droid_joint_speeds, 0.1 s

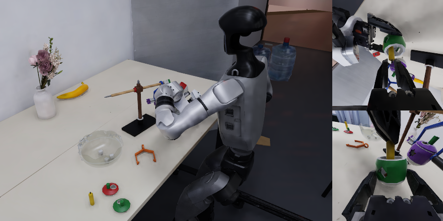R joints 4 -33 31 -26 3 10 11, 244 -20 63, 67 69 -27, 74 -62 26, 60. L joints -48 53 -37 -24 48 -47 -45, 241 7 119, 28 -64 -71, 45 75 -49, 12. Camera -264 889 718, 46 -72 -52, -84 -54 0

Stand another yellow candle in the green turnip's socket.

[0.00, 0.00, 0.00, 0.00, 0.00, 0.00, 0.00, 0.47, 0.02, 0.00, 0.00, -0.02, 0.01, 0.01, 0.00, 1.00]
